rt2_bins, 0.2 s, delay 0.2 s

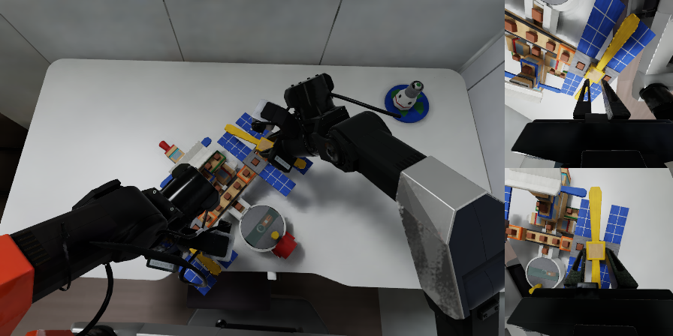R 419 9 125, 22 54 -81, 93 -37 0, 31. L 212 162 130, 0 0 -100, -99 12 0, 19. Camera 178 23 690, 32 2 -95, 8 -100 0

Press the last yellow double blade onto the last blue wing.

0 128 128 128 128 128 128 203 128 128 128 129 128 128 204
